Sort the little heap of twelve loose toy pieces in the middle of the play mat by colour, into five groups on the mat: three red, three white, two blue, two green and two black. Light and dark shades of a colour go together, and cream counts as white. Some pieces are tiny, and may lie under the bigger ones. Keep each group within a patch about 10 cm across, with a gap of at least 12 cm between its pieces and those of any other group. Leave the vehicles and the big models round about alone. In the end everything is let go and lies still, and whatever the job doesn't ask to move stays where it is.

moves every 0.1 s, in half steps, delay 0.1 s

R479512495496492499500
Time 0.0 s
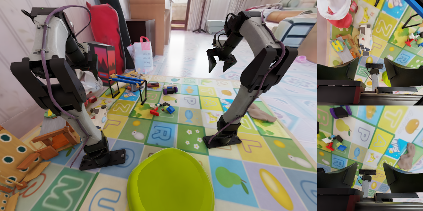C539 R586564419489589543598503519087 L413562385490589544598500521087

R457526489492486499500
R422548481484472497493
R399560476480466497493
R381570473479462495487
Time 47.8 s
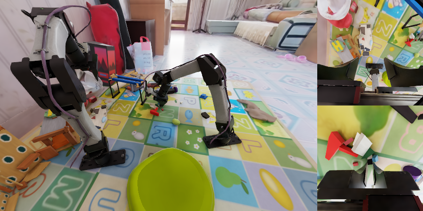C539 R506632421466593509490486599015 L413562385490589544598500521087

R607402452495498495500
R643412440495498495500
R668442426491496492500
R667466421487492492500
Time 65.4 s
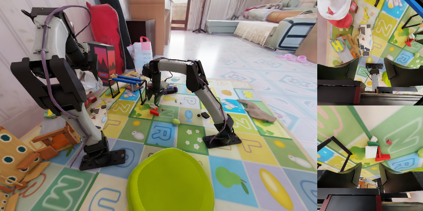C539 R491619414499600502573502431057 L413562385490589544598500521087

R501512496495504495500
R501512496497502495500
R503512496497502495500
R505508495497502495500
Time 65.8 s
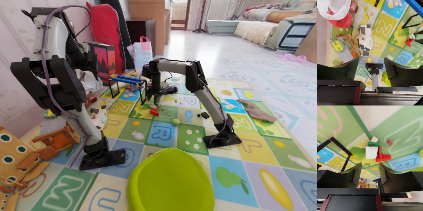C539 R491620415499600501572501431057 L413562385490589544598500521087

R505504497
hold
hold
hold
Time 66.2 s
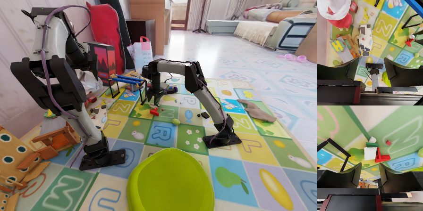C539 R492621414501600500571499430057 L413562385490589544598500521087

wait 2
R498512502
R498526502
R498536502
R495544503
R491538507
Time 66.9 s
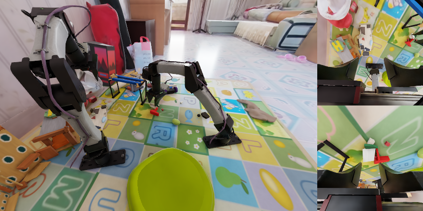C539 R493624413503600498571497430057 L413562385490589544598500521087

R489532508503500505500
R489524508
R491518509
R491516507
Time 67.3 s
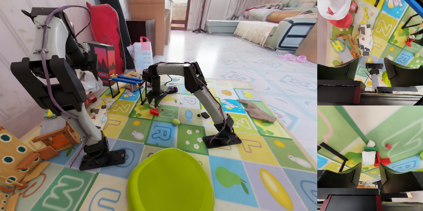C539 R492626413503600498571497430057 L413562385490589544598500521087

R493514507
R493514505
R493514505
R495512505
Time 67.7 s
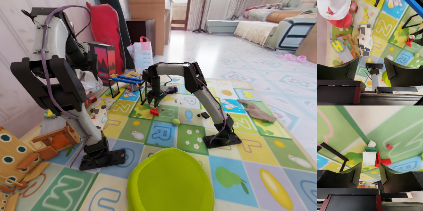C539 R492627414502600499571498430057 L413562385490589544598500521087

R495506503
R498504502502500502495
R500502500500500500495
R500500500500500500493
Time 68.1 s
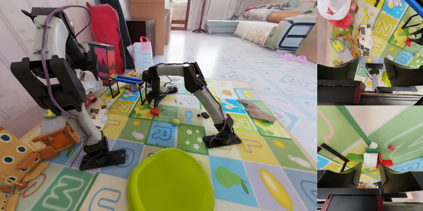C539 R491629414501600499571499430054 L413562385490589544598500521087

R498494502502500502493
R498494502500500500493
R498494502500500500493
R500494500500500500493
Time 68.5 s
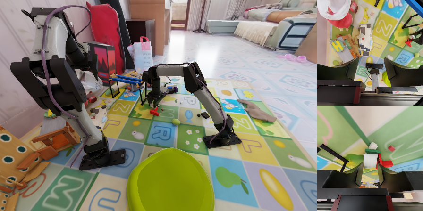C539 R491629414501600500571499430045 L413562385490589544598500521087

R500496500500500500493
R502496498500500500493
R502496498500500500493
R502496498500500500495
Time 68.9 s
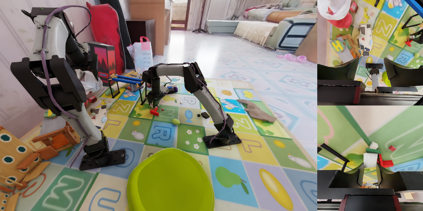C539 R491629414501600500571499430038 L413562385490589544598500521087

R502498498500500500495
R502496498500500500506
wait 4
R502474498
R502450498
R524416512500502500500
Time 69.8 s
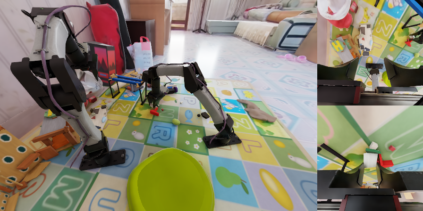C539 R491628414501600500571499430038 L413562385490589544598500521087

R545396523500506500500
R595420540498508498500
R636438560496512497500
R660452574498512498500
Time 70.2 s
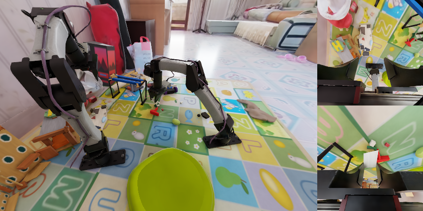C539 R497619418501600499568499427038 L413562385490589544598500521087

R655460580502508502500
R639478571504502503500
R621492564505498505500
R598508560509496506500
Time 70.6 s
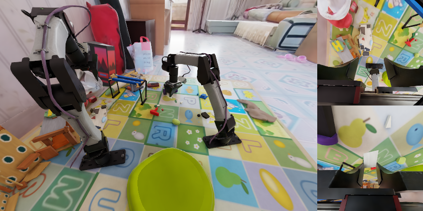C539 R524616430504600495559493419038 L413562385490589544598500521087

R582518558511496508500
R553530547513496508500
R532536540515496508500
R509532530517494509500
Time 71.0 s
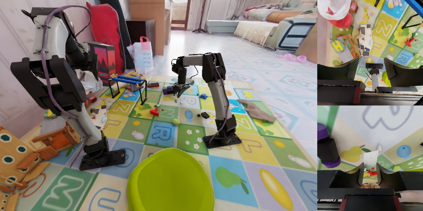C539 R538623436504600492556491417038 L413562385490589544598500521087

R498524528517492509500
R491508529517492509500
R492498527517494507500
R492498525515494506500
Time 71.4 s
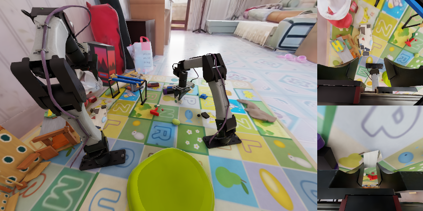C539 R539629436503600493556492418038 L413562385490589544598500521087

R494498523513494506500
R494498523513496506500
R494498523512496504500
R495498521512496504500
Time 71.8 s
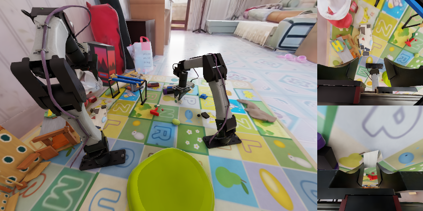C539 R539629436503600494557493418038 L413562385490589544598500521087

R494498523512496504500
R495498521512496504500
R495498515508496503500
R499496508504498503516
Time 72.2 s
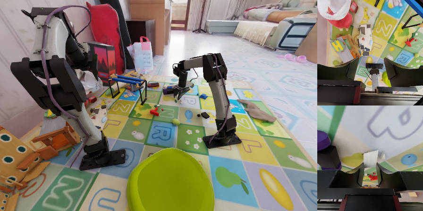C539 R538629439501600497558497418038 L413562385490589544598500521087

R501496504502498500516
R502496498500498500511
R503496494
R503496494
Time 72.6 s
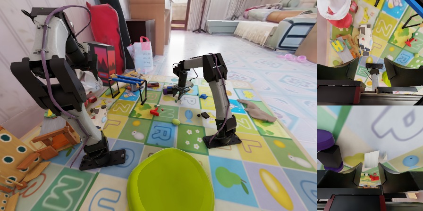C539 R538629440500600499559500419053 L413562385490589544598500521087

R503496496
R503496496
R503496496
R503496496
R503496496
R503496496
R503496496
R503496496
R503496496
R503496496
R502496498
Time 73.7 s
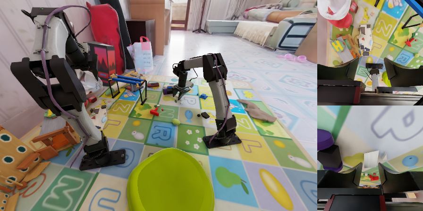C539 R538629439500600499559499419053 L413562385490589544598500521087

hold
hold
hold
hold
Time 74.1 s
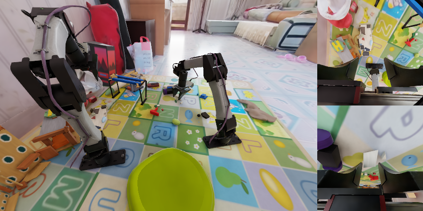C539 R538628439500600498559499419053 L413562385490589544598500521087

R500478502
R500458502
R475432492502504500500
R450414482504508501500
R414430458502514500495
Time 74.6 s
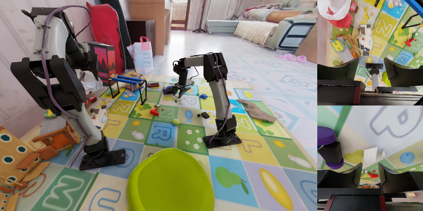C539 R537623439500600499559499419053 L413562385490589544598500521087

R381452436498518500495
R372486427496520497493
R379504434496524497493
R398530451496526497493
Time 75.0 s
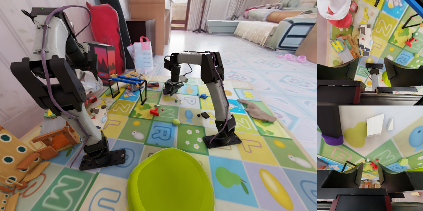C539 R520614430499600501557501418046 L413562385490589544598500521087

R413548464496528497493
R433572477495526495493
R445590489495524495495
R458596499496520497500
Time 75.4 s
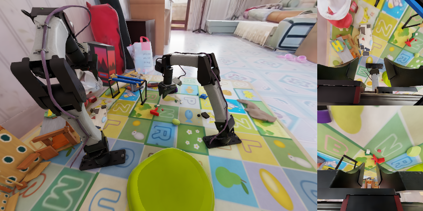C539 R508614422499600500551501414036 L413562385490589544598500521087

R467596505498516498500
R474584508498512498500
R474572510500510500500
R479562507500506500500
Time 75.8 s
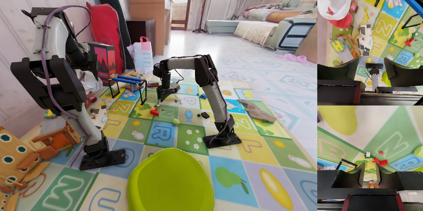C539 R506621421500600500546500411035 L413562385490589544598500521087

R481556505
R481550503
R481546503
R484546501
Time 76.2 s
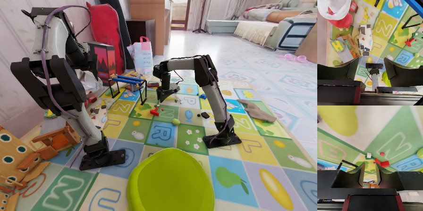C539 R505623422499600500546501411035 L413562385490589544598500521087

R484546501496504497500
R486544500496504497500
R492530501
R496510501
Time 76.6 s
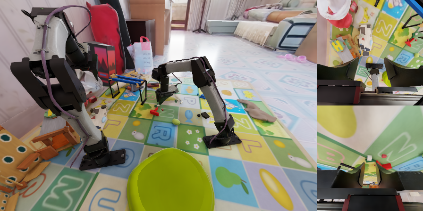C539 R504628422501600499545499410035 L413562385490589544598500521087

R498496502
R500496500
R502496500
R502496500
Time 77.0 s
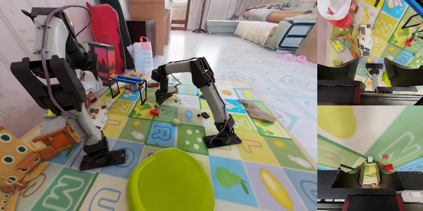C539 R503629422500600499544499410035 L413562385490589544598500521087

R502496500
R502496500
R502496500
R502496500
R502496498
R502496498
R500506500500504500500
R500518500500510498500
R500524500500510500500
R496526501502508500500
R493524503
R491520507
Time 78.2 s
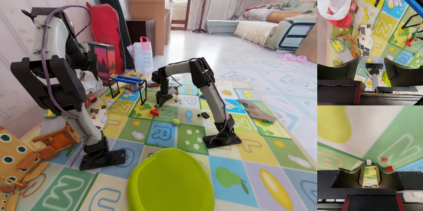C539 R504632421502600498541497409035 L413562385490589544598500521087

R491514505
R493510505
R494508501
R496508501
